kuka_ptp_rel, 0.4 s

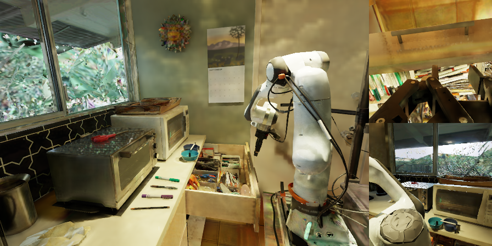R joints -20 6 -51 -138 30 143 -94, 194 -466 25, 21 0 -98, 2 100 1, 45. Camera 203 765 517, 36 -90 -23, -93 -36 -4

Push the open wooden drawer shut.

PTP_REL {A1 -5.98, A2 8.87, A3 5.20, A4 1.79, A5 12.35, A6 1.22, A7 -11.18}
GRIP(45.9)
